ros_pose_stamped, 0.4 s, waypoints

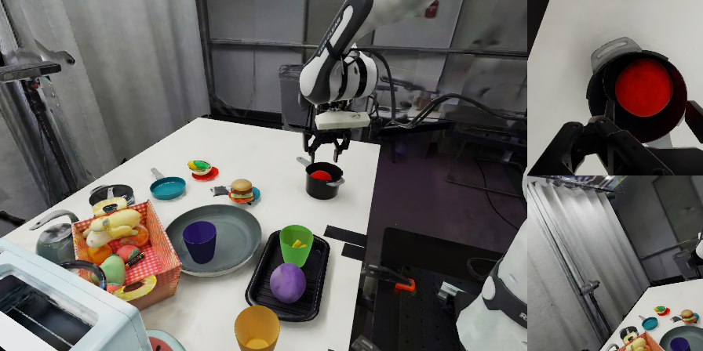R 394 -411 123, 0 -1 -100, 87 49 -1, 68. Camera 250 404 563, 33 -79 -52, -92 -39 0
pose: {position: {x: 0.3935, y: -0.4108, z: 0.1230}, orientation: {x: 0.504, y: 0.863, z: -0.006, w: 0.004}}
gripper: {position: 0.0684}

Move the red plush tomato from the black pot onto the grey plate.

pose: {position: {x: 0.3961, y: -0.4205, z: 0.0496}, orientation: {x: 0.503, y: 0.864, z: 0.001, w: 0.001}}
gripper: {position: 0.0680}
